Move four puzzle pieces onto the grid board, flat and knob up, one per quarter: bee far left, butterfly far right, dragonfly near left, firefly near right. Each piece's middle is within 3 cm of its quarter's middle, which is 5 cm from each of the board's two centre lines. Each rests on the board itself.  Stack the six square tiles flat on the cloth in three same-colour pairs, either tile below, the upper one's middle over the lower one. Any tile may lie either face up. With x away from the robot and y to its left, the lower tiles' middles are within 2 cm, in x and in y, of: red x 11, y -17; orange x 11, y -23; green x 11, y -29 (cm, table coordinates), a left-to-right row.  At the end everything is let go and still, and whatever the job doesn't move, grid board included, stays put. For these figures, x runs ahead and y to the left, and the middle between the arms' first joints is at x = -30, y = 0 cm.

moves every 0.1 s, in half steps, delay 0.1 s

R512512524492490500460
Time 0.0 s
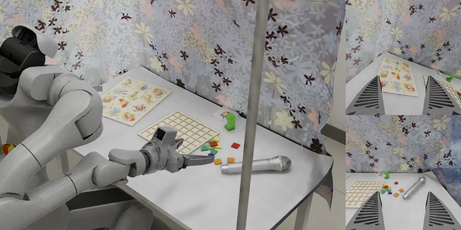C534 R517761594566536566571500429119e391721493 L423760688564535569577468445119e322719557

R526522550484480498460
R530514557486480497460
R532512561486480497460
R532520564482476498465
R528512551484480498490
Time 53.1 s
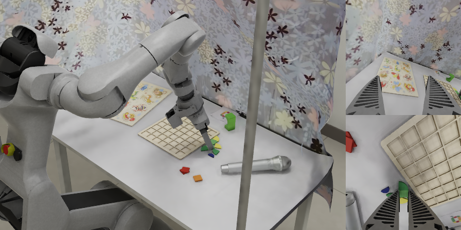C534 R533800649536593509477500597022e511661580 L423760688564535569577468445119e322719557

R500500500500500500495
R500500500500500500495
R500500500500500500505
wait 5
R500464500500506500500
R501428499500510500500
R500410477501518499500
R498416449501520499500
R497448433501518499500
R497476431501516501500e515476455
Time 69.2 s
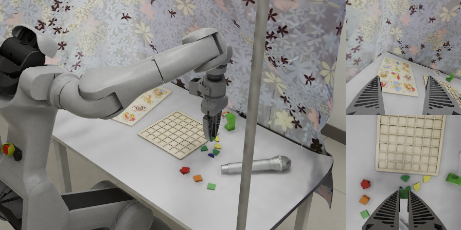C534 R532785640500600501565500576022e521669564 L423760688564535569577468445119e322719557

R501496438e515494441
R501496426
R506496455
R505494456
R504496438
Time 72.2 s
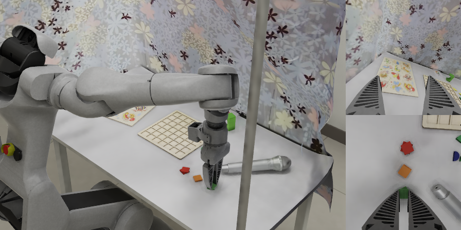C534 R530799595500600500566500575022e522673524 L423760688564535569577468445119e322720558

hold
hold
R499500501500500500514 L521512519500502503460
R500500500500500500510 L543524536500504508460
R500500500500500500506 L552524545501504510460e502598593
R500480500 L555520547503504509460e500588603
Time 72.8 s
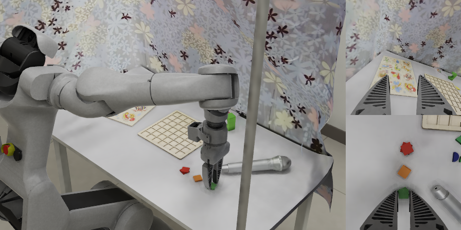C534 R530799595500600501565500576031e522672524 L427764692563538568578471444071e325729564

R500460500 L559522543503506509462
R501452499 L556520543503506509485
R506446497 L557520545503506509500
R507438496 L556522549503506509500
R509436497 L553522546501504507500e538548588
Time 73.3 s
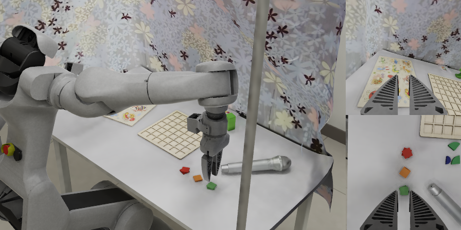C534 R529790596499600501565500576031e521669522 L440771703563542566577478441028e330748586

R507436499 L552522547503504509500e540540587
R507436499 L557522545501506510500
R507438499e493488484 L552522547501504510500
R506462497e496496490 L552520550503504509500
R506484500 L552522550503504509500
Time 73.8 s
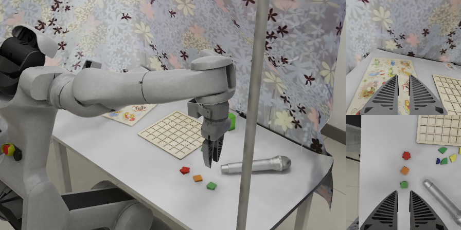C534 R530775595499600501565500576031e520664518 L452777713562546564576484438028e341757606

R504496496 L549522547501504510500
R504498496 L549522550501504510500
R504500496 L550522552501504510500
R503500494 L547520552503504509500
R503500494 L547520552503504509500
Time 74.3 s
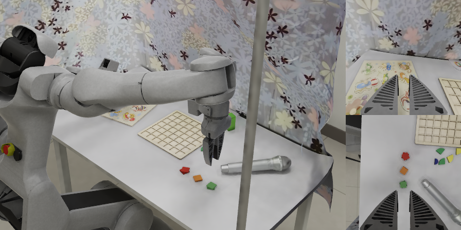C534 R530774596500600501565499576031e519664518 L465784724560551561575490435028e352759622

R501500499 L549520553503502509500
Re500488506 L546512550503502509500
Re500486506 L529504536503502506500e521490550
R500498503 L521504530501502504500e514488543
L522508526501502504500
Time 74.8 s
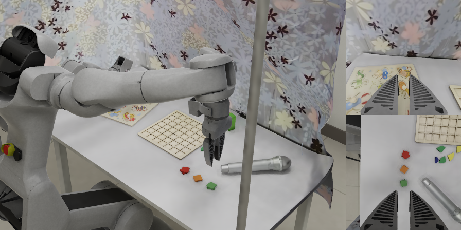C534 R530774595500600500566500575031e519663518 L474789734558555560574496433028e360758635

L525504526
L520502523503502503500
L514502520
L513500516500502503500
L510500513
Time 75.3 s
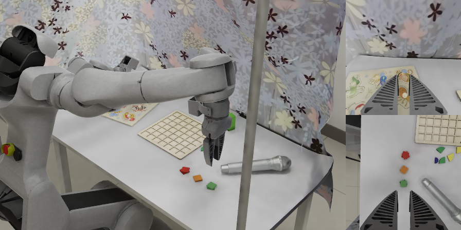C534 R530774595500600501565499576031e519662518 L478791739558556560573498432028e364756642

L510502510
L508504509
L508500509501500501500
L510500510
L506500509
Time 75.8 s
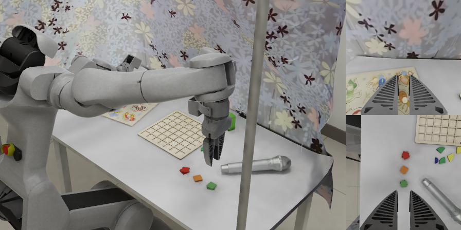C534 R530774595500600501565500576031e519662518 L480792741557557559573498431028e366755644

L501498507e497496511
L500496503e496496510
L501496501
L503496500
L503496500
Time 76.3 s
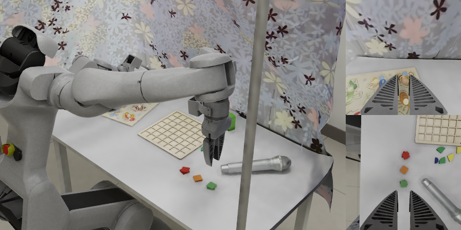C534 R530774595500600501565500576031e519662518 L480793742557557560573499432028e365755646

L503498500
hold
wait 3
L506508506
L513514510
L513514510
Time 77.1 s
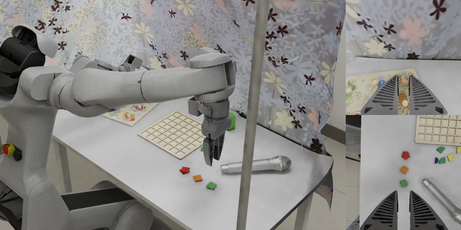C534 R530774595500600501565500576031e519662518 L482793742557557560573499431028e366754646

L510512510
L504506507
L500506506
L499510504
L499514504
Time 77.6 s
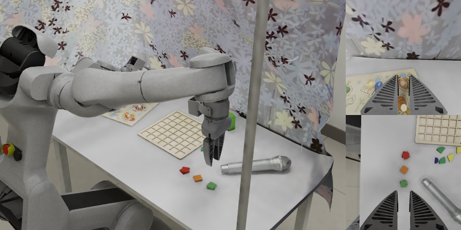C534 R530774595500600501565500576031e519662518 L484795743557556559573498431028e367754647

L497514503
L496512501
L496512501
L497508500
L497506500
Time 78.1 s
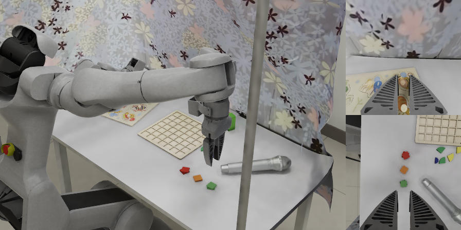C534 R530774595500600501565500576031e519662518 L484797744557556560573498431028e367754647

L496504501
L496504501
L496504501
L496504501
L497504500
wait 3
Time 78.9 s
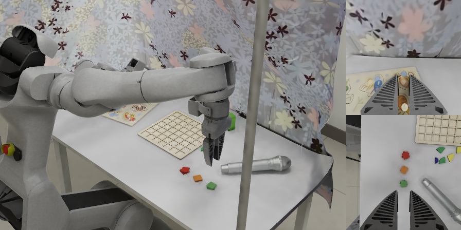C534 R530774595500600501565500576031e519662518 L484798744557556560573499431028e367754647

hold
L500500500501500501477
L500500500501500501477
L500500500500500500491
hold
hold
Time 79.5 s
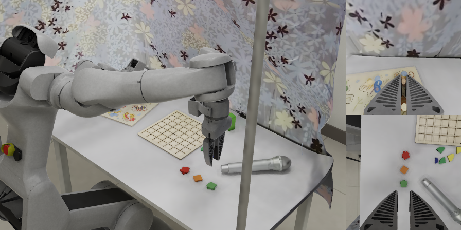C534 R530774595500600501565500576031e519662518 L484798744557556560573499431010e367754647

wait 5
L502470493500502500490
L503442489500504500490
L516450465500506500490
L525472442500508500490
L531488423499510501490
L519496448499506501490
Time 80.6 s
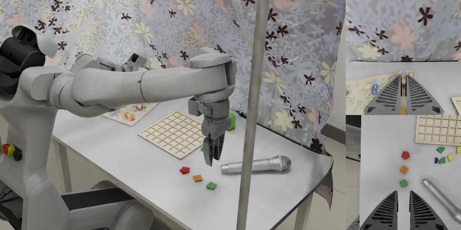C534 R530774595500600501565500576031e519662518 L486789737559556558570500428010e368754646

L519500448497506500490
L523502435499508499490
L528504423500510500490
L518504449500506500490
L516502451500506500490
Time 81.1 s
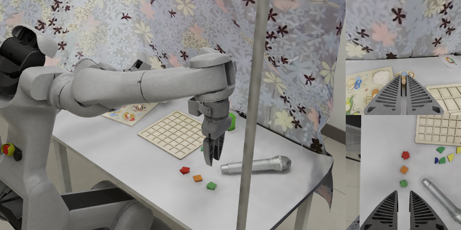C534 R530774595500600501565500576031e519662518 L492789722563556554565499424010e368756641

L521502441499506501490
L526502427499508501490
L516502451e497502494
L516502451501506501490e493502496
L521500441501508501490
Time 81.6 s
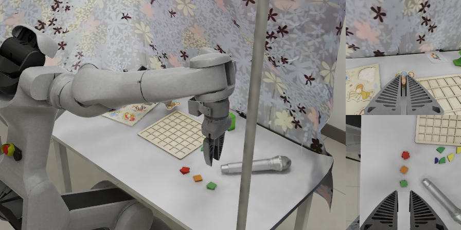C534 R530774595500600501565500576031e519662518 L497789709565557550561499421010e368757637

L526500432500508500490
L516502454
L510514465500504500490
L509520469
L509524472500504500490
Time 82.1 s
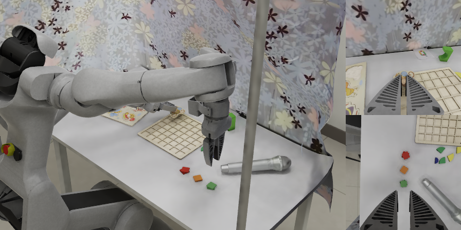C534 R530774595500600501565500576031e519662518 L502790697568557547557499418010e368758635

L507520479e490500504
L506516483
L506512486500504500490
L504510487
L506510486
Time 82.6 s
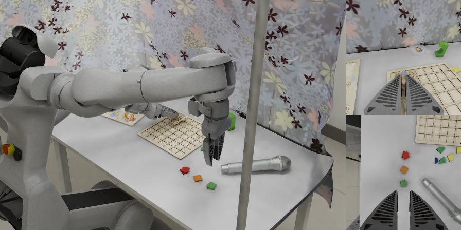C534 R530774595500600501565500576031e519662518 L503794693568557546556500417010e366758634

L507510485
L506508486
L503506492
L503506497
L501504499
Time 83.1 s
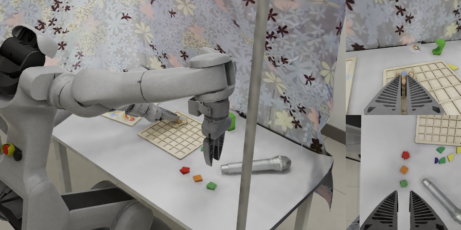C534 R530774595500600501565500576031e519662518 L504796690569557545555499417010e366759634

hold
hold
hold
hold
hold
L500500500500502500520
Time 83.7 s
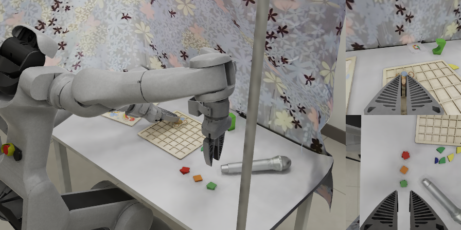C534 R530774595500600501565500576031e519662518 L504797690569557545555499417010e366759634

L500500500500502500520
L501498501500500500517
hold
hold
hold
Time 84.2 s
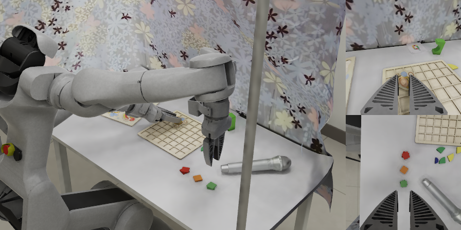C534 R530774595500600501565500576031e519662518 L504797690569557545555499416028e366759634

hold
L479470501500498500500
L459440501500496500500
L442452498500494500500
L434480498499494501500
L426496499499494501500
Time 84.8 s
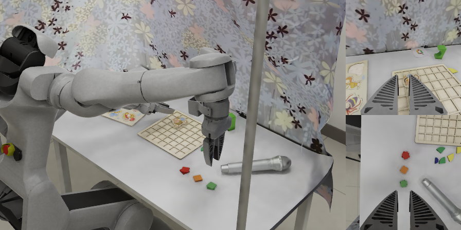C534 R530774595500600501565500576031e519662518 L495787692568556548558500419028e363759631

L455500497
L452506497497498500500
L438506502497496500500
L424506502499494501500
L455508494e453492495
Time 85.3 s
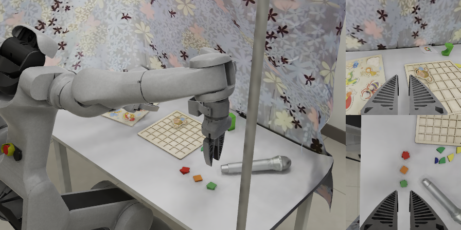C534 R530774595500600501565500576031e519662518 L480786695565556551562500422028e352759627

L455510494497498500500e449488497
L438504508500494500500
L431506503500494500500
L456508495
L466514494497498500500
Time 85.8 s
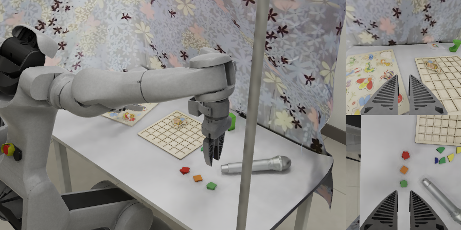C534 R530774595500600501565500576031e519662518 L466787696562556554565500424028e339756623

L469514497
L470514495499498499500e460484494
L476514495
L479512498
L483510497499498501500
